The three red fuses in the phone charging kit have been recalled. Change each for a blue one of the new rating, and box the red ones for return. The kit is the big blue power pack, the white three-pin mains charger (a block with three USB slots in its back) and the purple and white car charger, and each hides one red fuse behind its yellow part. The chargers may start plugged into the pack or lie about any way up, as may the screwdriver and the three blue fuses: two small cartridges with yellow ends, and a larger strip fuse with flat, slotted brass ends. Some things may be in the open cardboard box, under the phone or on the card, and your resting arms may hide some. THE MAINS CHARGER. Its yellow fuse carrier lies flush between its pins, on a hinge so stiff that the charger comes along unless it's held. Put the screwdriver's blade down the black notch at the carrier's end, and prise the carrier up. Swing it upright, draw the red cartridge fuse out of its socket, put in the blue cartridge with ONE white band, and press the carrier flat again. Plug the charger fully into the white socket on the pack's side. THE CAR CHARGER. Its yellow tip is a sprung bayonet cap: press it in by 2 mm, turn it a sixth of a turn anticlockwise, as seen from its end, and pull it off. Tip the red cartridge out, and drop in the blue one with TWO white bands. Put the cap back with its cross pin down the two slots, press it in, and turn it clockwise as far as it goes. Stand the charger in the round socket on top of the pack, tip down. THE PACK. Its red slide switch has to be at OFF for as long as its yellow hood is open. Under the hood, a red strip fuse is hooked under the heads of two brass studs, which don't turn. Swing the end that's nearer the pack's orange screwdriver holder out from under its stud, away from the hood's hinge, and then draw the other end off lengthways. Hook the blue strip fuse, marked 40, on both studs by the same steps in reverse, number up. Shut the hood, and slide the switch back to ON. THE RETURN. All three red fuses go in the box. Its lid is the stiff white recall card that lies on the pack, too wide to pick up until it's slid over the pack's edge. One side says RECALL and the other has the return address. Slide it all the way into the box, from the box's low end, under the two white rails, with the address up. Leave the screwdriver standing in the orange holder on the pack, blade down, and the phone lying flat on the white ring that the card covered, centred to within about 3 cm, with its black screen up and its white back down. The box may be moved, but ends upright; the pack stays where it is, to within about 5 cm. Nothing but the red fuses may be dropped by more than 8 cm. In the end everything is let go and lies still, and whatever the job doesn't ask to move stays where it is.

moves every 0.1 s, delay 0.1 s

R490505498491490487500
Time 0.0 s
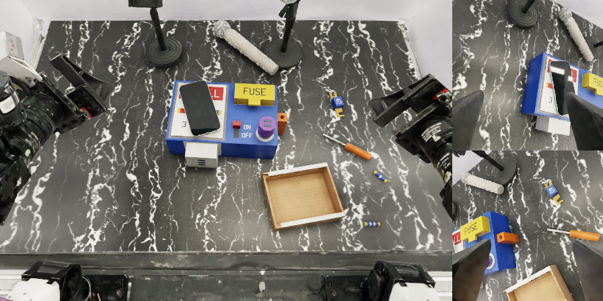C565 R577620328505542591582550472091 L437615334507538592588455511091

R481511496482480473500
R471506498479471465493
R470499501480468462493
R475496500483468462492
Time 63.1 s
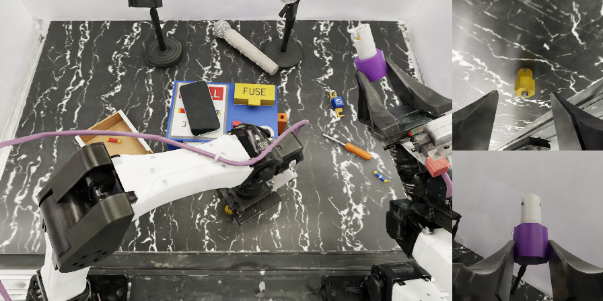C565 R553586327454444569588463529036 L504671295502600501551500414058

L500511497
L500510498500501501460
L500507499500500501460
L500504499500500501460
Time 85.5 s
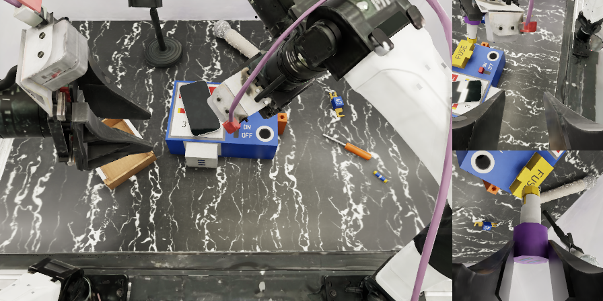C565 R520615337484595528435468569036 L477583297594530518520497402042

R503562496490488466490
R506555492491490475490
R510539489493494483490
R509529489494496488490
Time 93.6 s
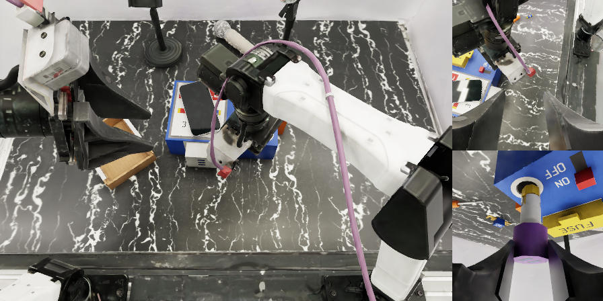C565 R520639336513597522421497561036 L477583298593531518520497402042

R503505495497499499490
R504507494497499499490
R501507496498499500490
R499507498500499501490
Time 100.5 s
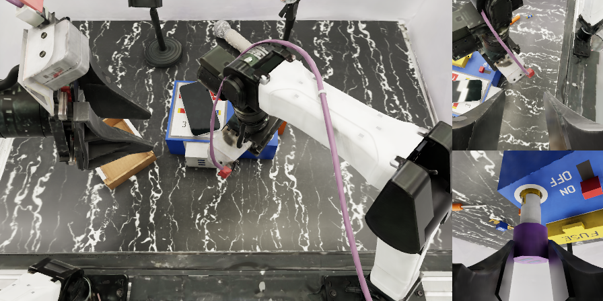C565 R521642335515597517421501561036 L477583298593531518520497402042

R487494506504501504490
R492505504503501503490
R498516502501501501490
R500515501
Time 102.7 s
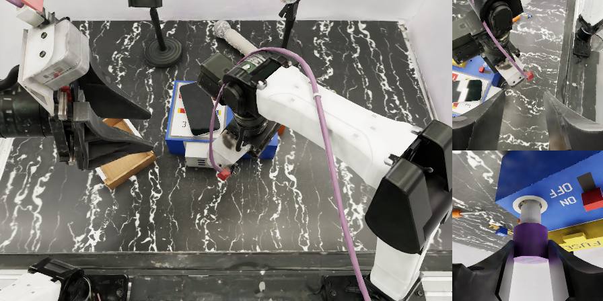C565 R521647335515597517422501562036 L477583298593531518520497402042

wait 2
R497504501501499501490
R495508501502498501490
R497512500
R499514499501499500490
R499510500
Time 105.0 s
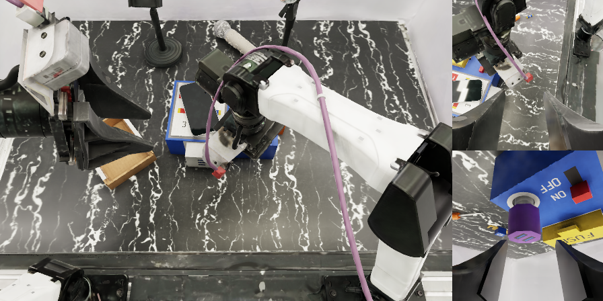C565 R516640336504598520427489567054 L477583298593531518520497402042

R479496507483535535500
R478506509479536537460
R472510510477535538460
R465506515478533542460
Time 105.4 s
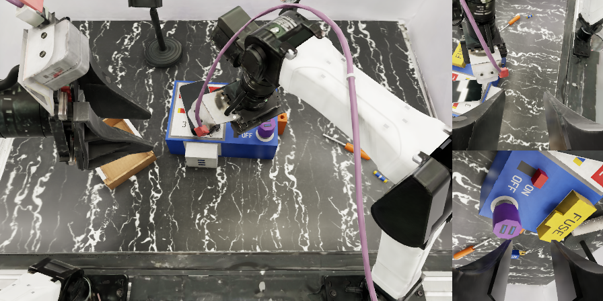C565 R513637339478597511459481589016 L477583298593531518520497402042

R460501520478532544484
R464502524480529542491
R470508525481525539500
R479527514482517528500
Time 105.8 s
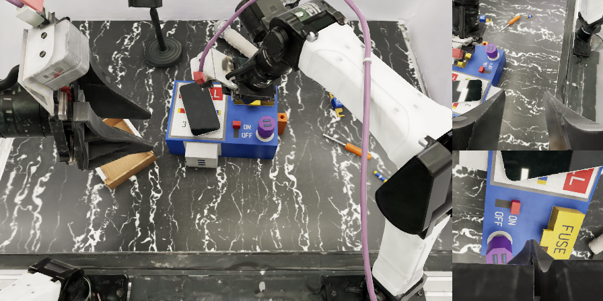C565 R507636346448585510495485599000 L477583298593531518520497402042

R485541505484510519500
R487536500489504512500
R488527500492502509500
R489515503495501508500
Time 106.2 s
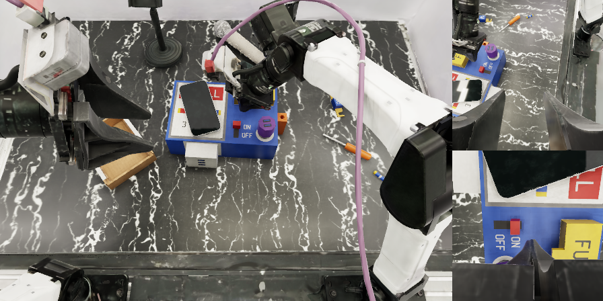C565 R506646345441580506505496600000 L477583298593531518520497402042

R490510503496500507500
R492509502496500506500
R493509501495499505500
R494509500495499505500
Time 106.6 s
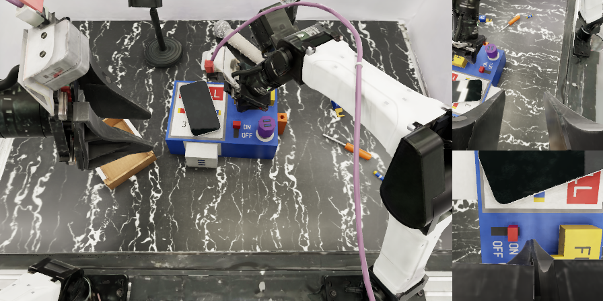C565 R505647346439579507506495600000 L477583298593531518520497402042

R495509499495499504500
R496508500496499504500
R498506501497500503500
R499503501
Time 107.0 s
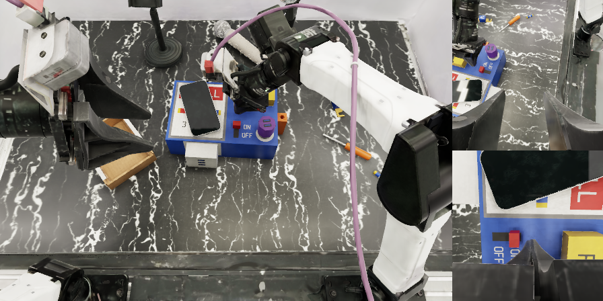C565 R504649346436577504505499600000 L477583298593531518520497402042

hold
hold
hold
hold
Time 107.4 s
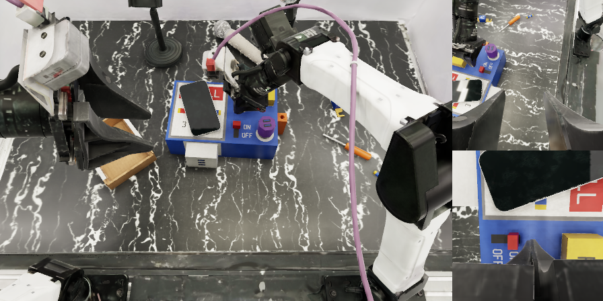C565 R504649346435576504506500600000 L477583298593531518520497402042

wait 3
R499512498
R498524498
R498522498
R497511502
R496499507504500501500
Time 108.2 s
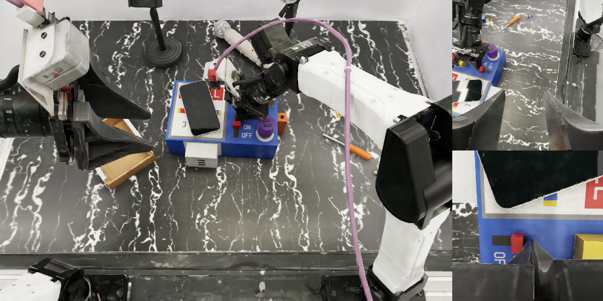C565 R505655345436577502506502600000 L477583298593531518520497402042

R496497507504500501500
R497498499
R498499491
R498499484
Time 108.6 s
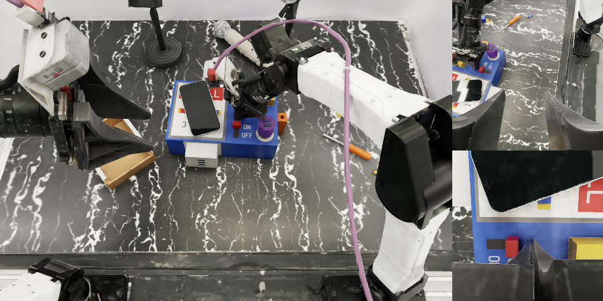C565 R504655346435576504506500600000 L477583298593531518520497402042

R497498478
R498498472499500498500
R499499470498499497500
R499499475498500497500
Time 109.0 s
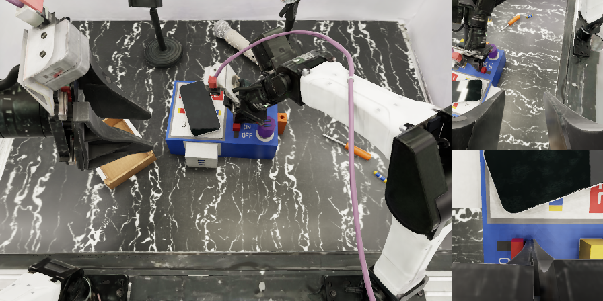C565 R503655341434574506506498600000 L477583298593531518520497402042

R500499482498500497500
R501499488498500497500
R502499490498500497500
R501498490498500497500
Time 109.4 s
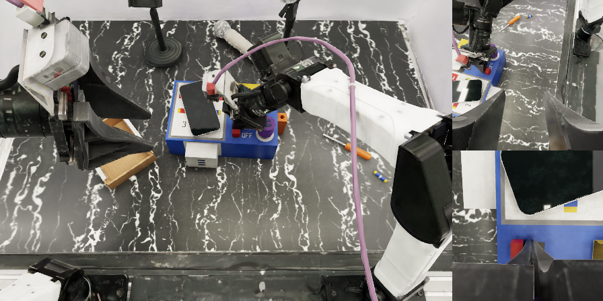C565 R503655339434575505506498600000 L477583298593531518520497402042

R501498490498500497500
R502499491498500497500
R502499491498500498500
R501498491
R501498492
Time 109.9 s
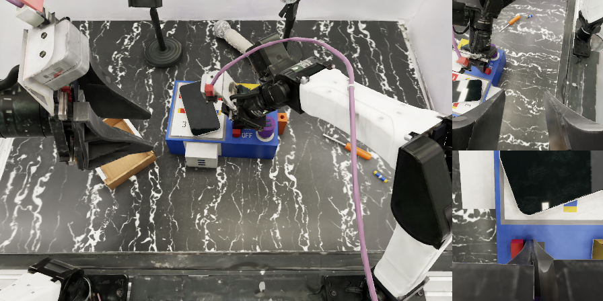C565 R503655339435576507506496600000 L477583298593531518520497402042

R500498492
R500499493497499500500
R500499493497499501500
R500499493497499501500
R505494496494503497500
R511489498491507494500
R511473502490518491540
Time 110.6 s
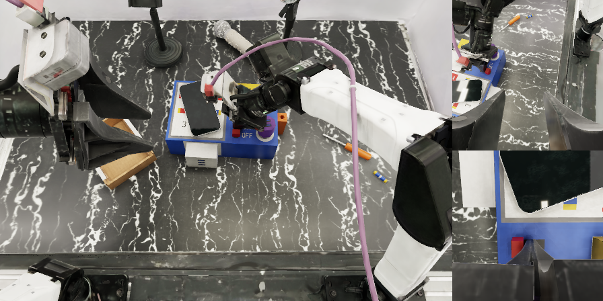C565 R504654339437578507508497600000 L477583298593531518520497402042

R509460506492527490540
R506458509495537490539
R505457519502543490509
R509460532509549492505
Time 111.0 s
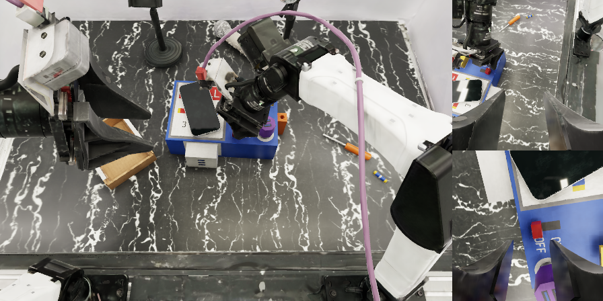C565 R505645333450586508532510594045 L477583298593531518520497402042

R513462540513552494500
R516467544516554497500
R516470547519555499500
R515473548522555502500
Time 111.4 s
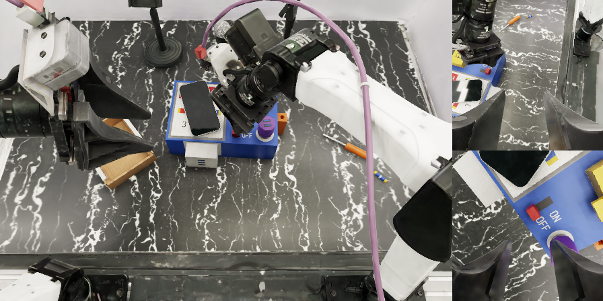C565 R509640334467590528570503571046 L477583298593531518520497402042

R515474550525555504500
R515475551528554508500
R515477552530554510500
R514484551530548512500
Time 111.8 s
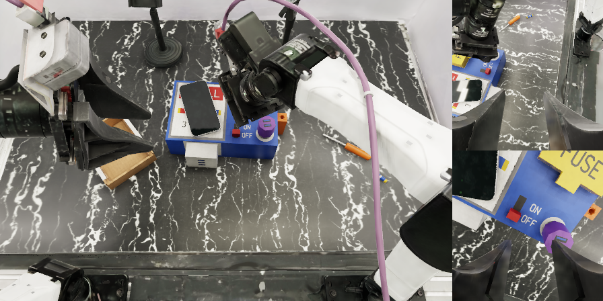C565 R513638338487587548594496533046 L477583298593531518520497402042

R512488551531543512500
R510500550526532509500
R508507549522523506500
R505504547519515504500
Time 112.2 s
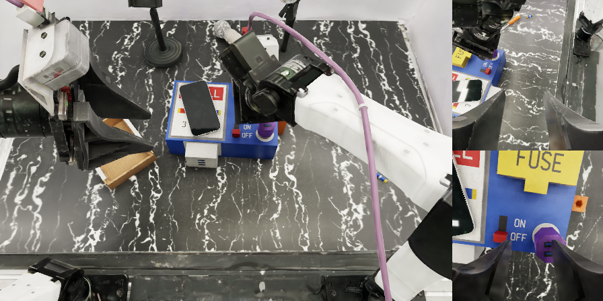C565 R516643341500580559600498504046 L477583298593531518520497402042

R504503544517511502500
R502498540515508501500
R503498537514507501500
R504498535512507500500
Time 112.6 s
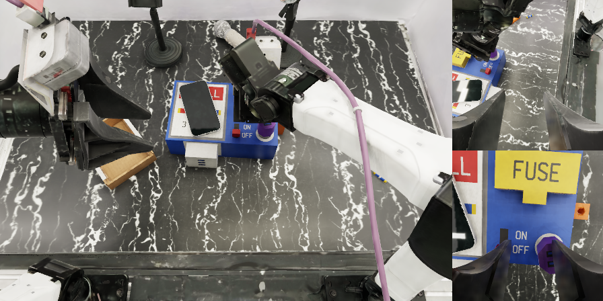C565 R516644343500578563600500500046 L477583298593531518520497402042

R505499534512507500500
R505499533511506499500
R505498533511506499500
R504498530510505499500
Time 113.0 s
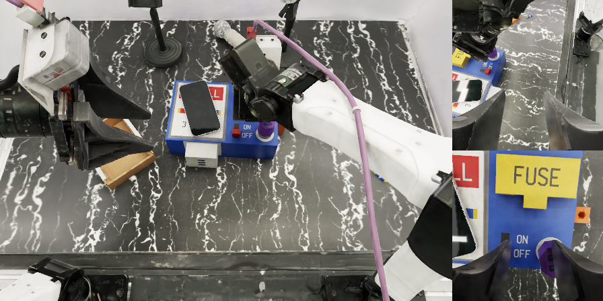C565 R516645345501576565600500498046 L477583298593531518520497402042

R502495524509504500500
R498488518509502502500
R495484513508500503500
R495487509506500502500
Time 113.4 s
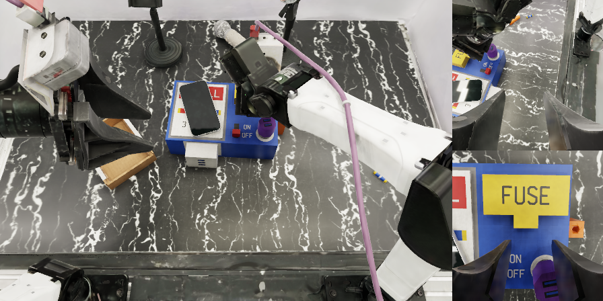C565 R518646350505573568600498494046 L477583298593531518520497402042

R496490504504499502500
R497492502
R497494500
R499495499
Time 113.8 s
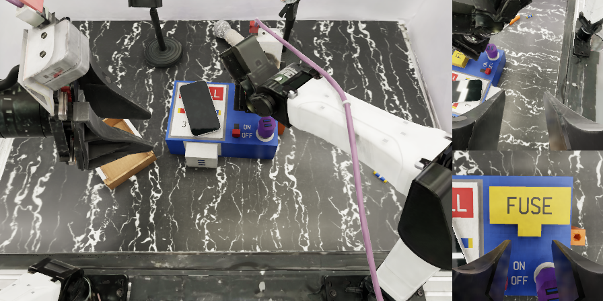C565 R517645352505571570600499494046 L477583298593531518520497402042

R499495498
R499495498
R499496498
R499497498
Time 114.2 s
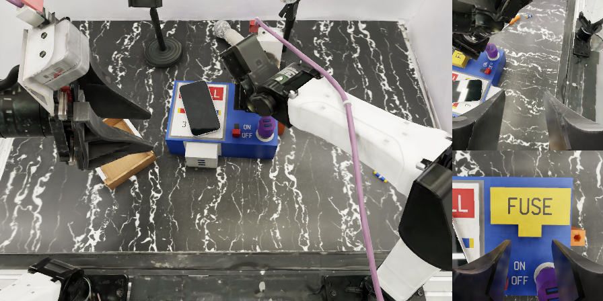C565 R517644352504570571600500494046 L477583298593531518520497402042

R499499498
R499501498
R499502498
R499502498
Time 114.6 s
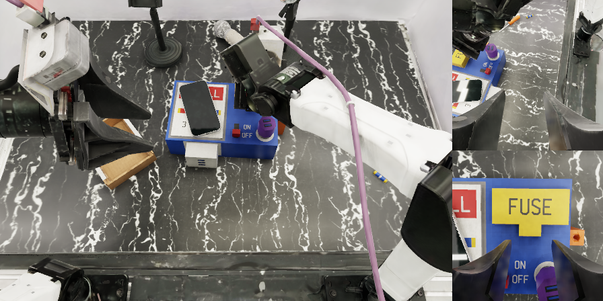C565 R517643352504570571600500495046 L477583298593531518520497402042

R499502498
R499502499
R498508504
R497515509500499501500
R498524511500500500500
R500532513499500499500
R502534510498500497500
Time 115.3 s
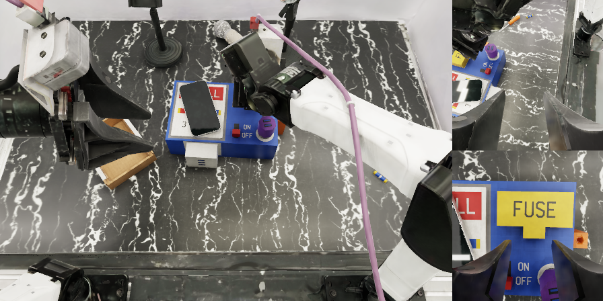C565 R516643354502569573600503495046 L477583298593531518520497402042

R503532506496500496500
R503525503497500497500
R502519502
R502517502
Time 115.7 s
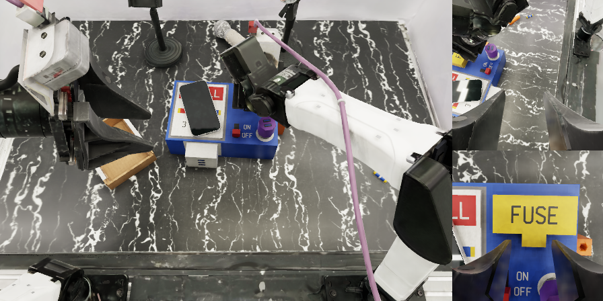C565 R516647355502570572600501495046 L477583298593531518520497402042

R503518501498500498500
R503517501497500498479
R503514501498500498479
R501505501500500499484
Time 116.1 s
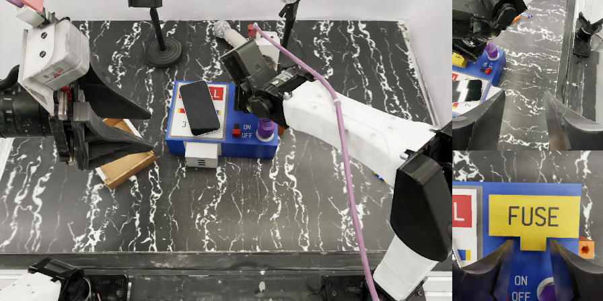C565 R517651355504571570600499495028 L477583298593531518520497402042

R497498501
R498489504505500500500
R499479508508500500500
R498472514511500500500
R498464520514500500500
R498458528517500500500
R498452536520500500500
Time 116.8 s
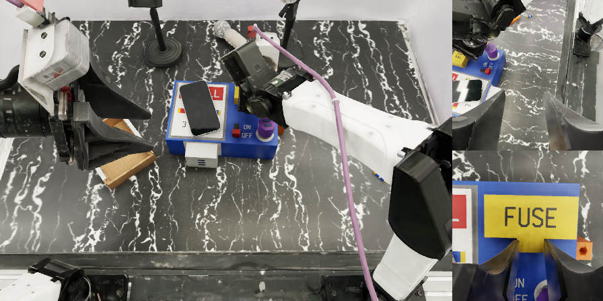C565 R517651355504571571600498496028 L477583298593531518520497402042

R498449545524501501507
R499446554527502502500
R499447563530503504500
R500448571532504505500
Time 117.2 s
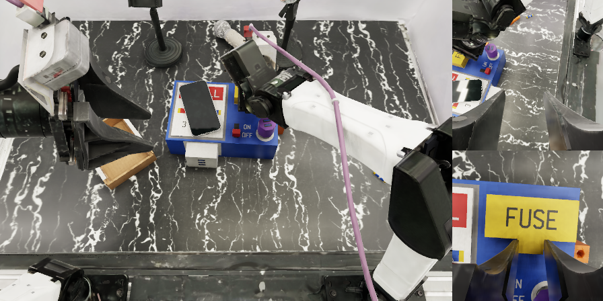C565 R517651356503569572600494501029 L477583298593531518520497402042

R500450577535506506500
R501452581537508508500
R504463575535509509500
R507475568532510509500
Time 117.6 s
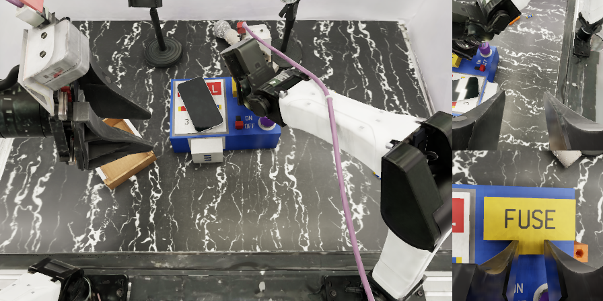C565 R516651365501562578599489507028 L477583298593531518520497402042

R508476559528512511500
R500500500500500500500
R500500500
R501499499
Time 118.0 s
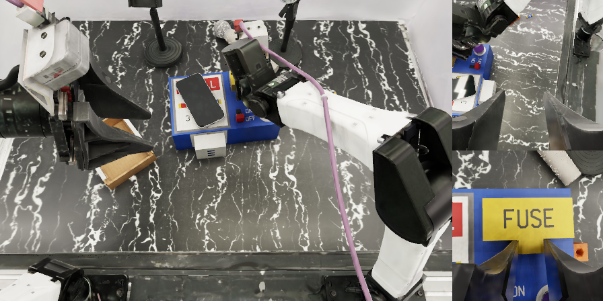C565 R516651367500559581599489508029 L477583298593531518520497402042

R501499499
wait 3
R500501496
R499502493500501501500
R499504489
R500506486
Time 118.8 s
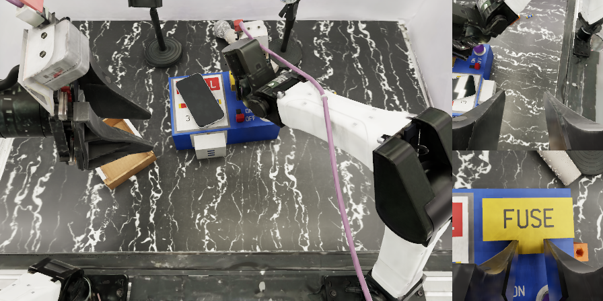C565 R516651367499558581599489508029 L477583298593531518520497402042

R502506484
R504506481497503500500
R504506477496503499500
R504507474495504498500
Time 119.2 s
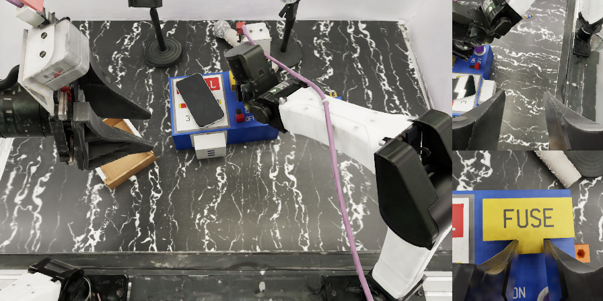C565 R516651367499555583599491508029 L477583298593531518520497402042

R505507471494504498500
R505507467494504497500
R505507465493503497500
R504506462492503497500
